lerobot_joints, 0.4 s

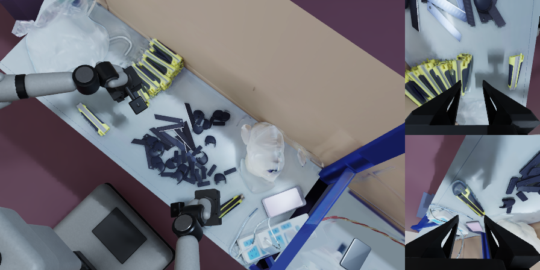R joints -60 61 -83 -110 -45 8 -60, 413 -244 74, 24 -24 -94, 67 74 -2, 52. L joints -36 51 -42 -108 -29 25 -82, 475 207 97, 1 -3 -100, -98 18 -2, 43. Camera 318 -282 1368, 17 17 -97, 71 -71 0
{"right_j1.pos": -59.6, "right_j2.pos": 61.3, "right_j3.pos": -82.9, "right_j4.pos": -109.5, "right_j5.pos": -45.2, "right_j6.pos": 8.5, "right_j7.pos": -60.1, "right_grip.pos": 57, "left_j1.pos": -36.0, "left_j2.pos": 51.1, "left_j3.pos": -42.4, "left_j4.pos": -107.8, "left_j5.pos": -28.6, "left_j6.pos": 25.4, "left_j7.pos": -81.8, "left_grip.pos": 48}

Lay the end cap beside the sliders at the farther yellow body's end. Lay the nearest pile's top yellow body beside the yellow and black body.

{"right_j1.pos": -58.8, "right_j2.pos": 60.5, "right_j3.pos": -81.7, "right_j4.pos": -109.7, "right_j5.pos": -42.0, "right_j6.pos": 12.5, "right_j7.pos": -61.7, "right_grip.pos": 58, "left_j1.pos": -39.5, "left_j2.pos": 45.0, "left_j3.pos": -43.7, "left_j4.pos": -100.6, "left_j5.pos": -30.5, "left_j6.pos": 22.7, "left_j7.pos": -83.6, "left_grip.pos": 50}
